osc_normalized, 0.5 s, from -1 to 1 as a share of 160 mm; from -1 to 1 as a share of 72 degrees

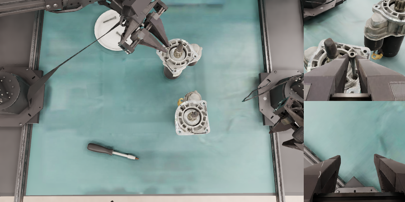R -139 -327 201, -29 30 -91, 71 70 1, 39. L 95 -31 226, -53 -75 -41, -81 59 -4, 7. Camera -164 13 799, 19 -2 -98, 1 -100 2

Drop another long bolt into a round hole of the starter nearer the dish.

[0.000, 0.000, 0.000, 0.000, 0.000, 0.000, -0.15, -0.004, 0.001, -0.019, 0.000, 0.000, 0.000, 1.00]
